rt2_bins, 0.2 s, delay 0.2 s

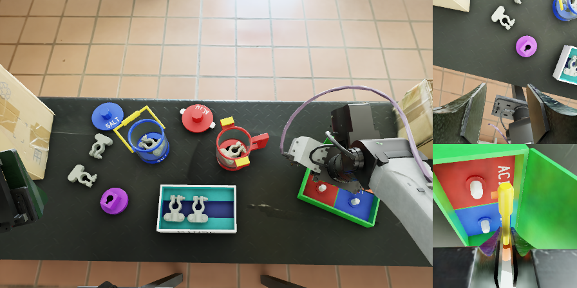R 277 -265 70, 20 -13 -97, 90 -38 23, 9. L 183 334 261, 54 14 -83, 24 -97 0, 51. Camera 102 30 702, 38 1 -93, 1 -100 0

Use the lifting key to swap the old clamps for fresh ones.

0 119 149 148 152 138 87 255 128 128 128 128 128 128 107
